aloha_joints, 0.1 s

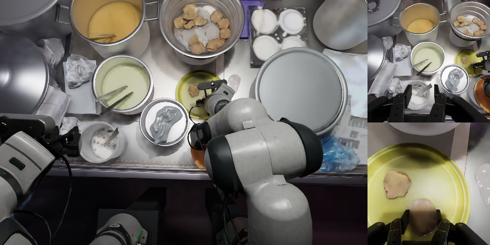R joints 12 58 -2 -122 -3 199 4, 560 -109 47, 33 6 -94, 18 -98 0, 51. L joints 14 -65 -2 -163 -9 126 17, 345 274 593, 48 2 -88, -2 -100 -3, 44. Camera 307 -11 1113, 13 2 -99, 3 -100 -1
[0.251, -1.129, -0.042, -2.847, -0.158, 2.201, 0.301, 0.49, 0.215, 1.005, -0.029, -2.131, -0.053, 3.470, 0.069, 0.57]

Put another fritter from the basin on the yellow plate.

[0.251, -1.129, -0.042, -2.847, -0.158, 2.201, 0.301, 0.50, 0.218, 1.035, -0.029, -2.105, -0.049, 3.478, 0.071, 0.57]
